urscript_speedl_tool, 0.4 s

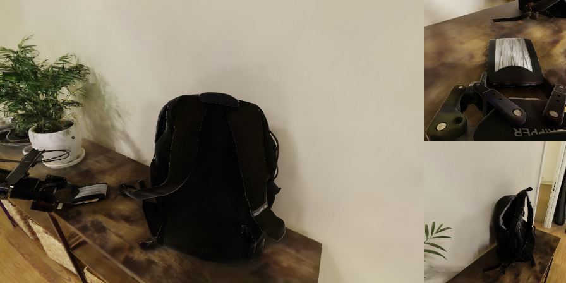R -456 543 533, 82 50 28, 32 0 -95, 84. Camera 554, 2 49 87, 100 -5 0

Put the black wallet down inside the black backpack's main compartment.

speedl(in_tool([0.078, 0.031, -0.055, 0.06, 0.00, 0.21]), a=5)
rq_move(83)
